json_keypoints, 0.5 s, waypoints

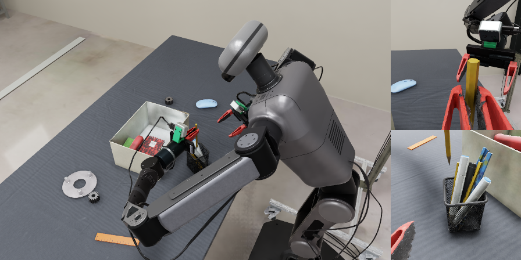R 201 -105 175, 57 73 -37, 79 -61 0, 89. L 277 40 248, -24 -97 3, -97 24 1, 6. Camera -111 867 1127, 31 -66 -69, -91 -42 0
{"right": {"points": [132.2, -193.3, 219.1, 157.7, -71.8, 174.8, 243.7, -138.7, 175.0]}, "left": {"points": [305.6, 156.1, 245.2, 264.1, 42.8, 248.5, 289.8, 36.5, 248.3]}}

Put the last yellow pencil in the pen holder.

{"right": {"points": [131.8, -194.8, 218.1, 157.3, -73.3, 173.2, 243.9, -141.1, 173.6]}, "left": {"points": [301.7, 154.4, 190.3, 263.2, 40.4, 193.4, 282.6, 35.6, 193.3]}}
